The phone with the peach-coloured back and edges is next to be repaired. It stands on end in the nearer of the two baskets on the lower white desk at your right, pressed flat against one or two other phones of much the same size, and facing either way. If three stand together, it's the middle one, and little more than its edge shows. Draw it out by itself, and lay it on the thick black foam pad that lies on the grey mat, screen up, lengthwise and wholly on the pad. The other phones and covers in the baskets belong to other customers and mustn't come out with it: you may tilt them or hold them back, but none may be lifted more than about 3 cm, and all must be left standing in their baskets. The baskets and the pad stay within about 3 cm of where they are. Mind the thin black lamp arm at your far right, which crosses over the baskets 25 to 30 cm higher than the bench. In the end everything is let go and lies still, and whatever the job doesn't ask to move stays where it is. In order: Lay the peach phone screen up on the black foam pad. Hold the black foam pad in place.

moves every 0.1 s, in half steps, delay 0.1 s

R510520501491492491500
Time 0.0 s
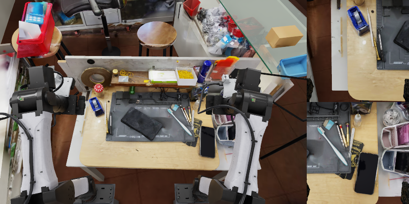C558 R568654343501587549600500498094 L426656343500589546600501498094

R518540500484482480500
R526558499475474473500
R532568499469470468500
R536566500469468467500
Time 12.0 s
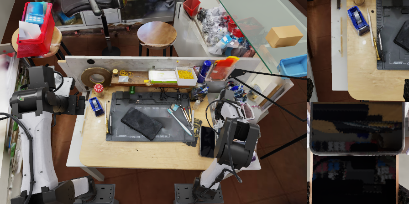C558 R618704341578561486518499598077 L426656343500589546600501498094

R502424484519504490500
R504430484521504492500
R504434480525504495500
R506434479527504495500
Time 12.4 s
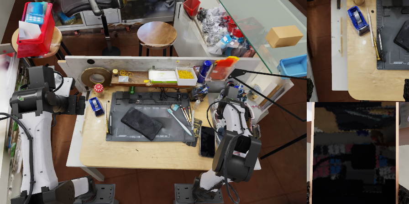C558 R618693338580559490518492598077 L426656343500589546600501498094

R507436475526504497500
R509438469524504499500
R511444471520504500500
R509448477520502502500
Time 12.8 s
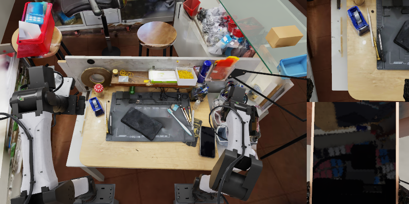C558 R618679330582556494519482596077 L426656343500589546600501498094

R495456489521502508500
R482460498523500513500
R456486517524498523500
R434512533527500529500
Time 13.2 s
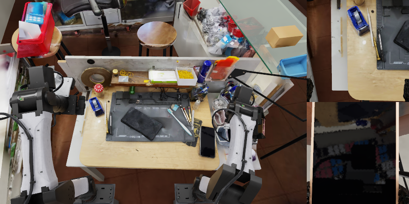C558 R616671326582557495520480596077 L426656343500589546600501498094

R415532543526500537500
R433536539523502533500
R435544539522504535500
R431552543520506536500
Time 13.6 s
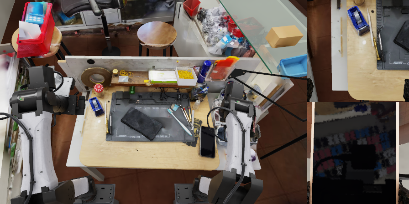C558 R605671328575566501521475595077 L426656343500589546600501498094

R416556551522504541500
R430548549520504534500
R431550545520508536500
R425552544518508538500
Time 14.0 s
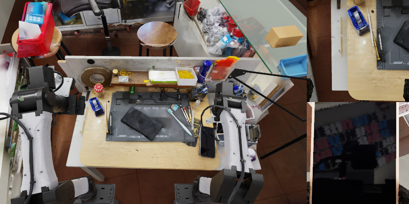C558 R596675331567574505522474594077 L426656343500589546600501498094

R410558551520508542500
R427552544516508538500
R423552542516510540500
R417552543514510542500
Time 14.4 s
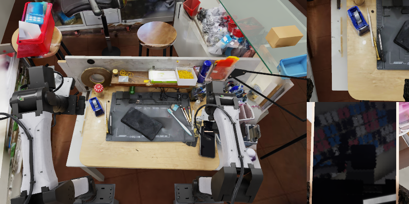C558 R585680334557582508526472593077 L426656343500589546600501498094

R402556548515510544500
R419550543512510540500
R417552539512512540500
R411552541510512541500
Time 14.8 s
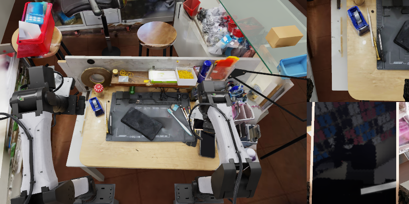C558 R575684337547587511530473591077 L426656343500589546600501498094

R395558545511510545500
R413552541508510541500
R411550541510512541500
R405552544509514543500
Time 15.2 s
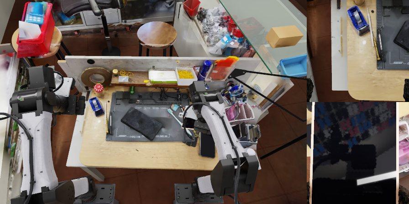C558 R566688339538592511533475591077 L426656343500589546600501498094

R388558550511512547500
R404552546509512543500
R402552546509512543500
R397554543507512545500
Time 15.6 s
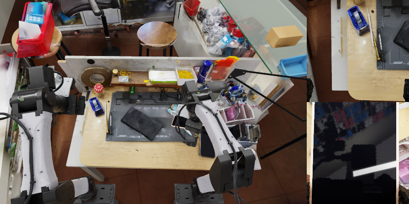C558 R556692342528595513537477590077 L426656343500589546600501498094

R383560544505512549500
R399554539503510543500
R399556539503512545500
R393556537503512545500
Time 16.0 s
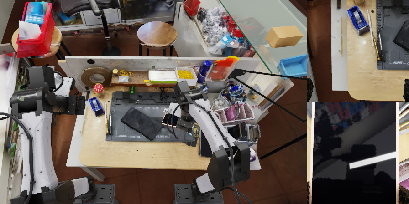C558 R545696344517598514541480589077 L426656343500589546600501498094

R379562539501512548500
R396556533499510544500
R396558533499512544500
R392556533499512546500
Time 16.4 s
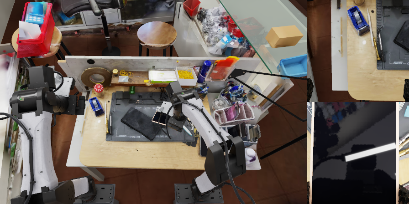C558 R534700347507599515545484588077 L426656343500589546600501498094

R382560533499510548500
R392556529497508544500
R402552528497508542500
R410544528498510540500
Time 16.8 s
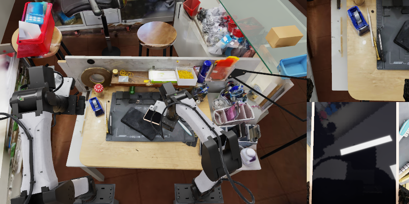C558 R525704349498599515548487587077 L426656343500589546600501498094

R413544527498508538500
R417542523498506538500
R423540522496506536500
R429536520496506534500
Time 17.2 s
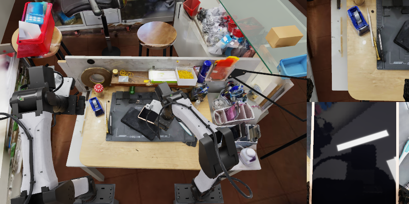C558 R519706351492598517551490586077 L426656343500589546600501498094

R434536519497504532500
R434534517497504532500
R434532517497502532500
R434534515497502530500
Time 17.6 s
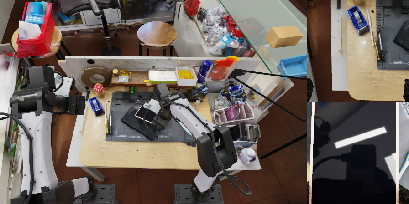C558 R515708353488598518553491585077 L426656343500589546600501498094

R440534514495502528500
R446532512495502528500
R451530511495502526500
R453528511495502526500
